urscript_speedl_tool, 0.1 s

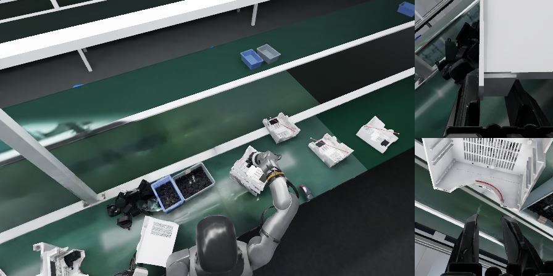R 175 927 521, -28 83 48, -57 26 -78, 21. L -297 1035 139, -5 20 98, 86 51 -7, 19. Camera 1154, -1 82 57, 100 2 0

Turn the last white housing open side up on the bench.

speedl(in_tool([0.000, 0.000, 0.000, 0.00, 0.00, 0.00]), a=5) # right
rq_move(185) # right
speedl(in_tool([0.182, 0.014, 0.189, -0.40, 0.74, 1.17]), a=5) # left
rq_move(255) # left
